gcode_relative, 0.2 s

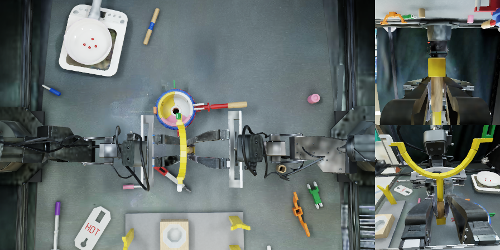R -9 1 189, -1 99 -13, 100 1 -1, 20. L -9 0 150, 0 -99 -14, 100 0 0, 12. Camera 0 7 849, 7 0 -100, 0 -100 0

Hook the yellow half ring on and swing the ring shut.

T1 G91 G1 X1.4 Y-21.8 Z1.8 A0.0 B-0.2 C0.2 S19.4
T2 G91 G1 X0.0 Y0.0 Z0.0 A0.0 B0.0 C0.0 S3.5
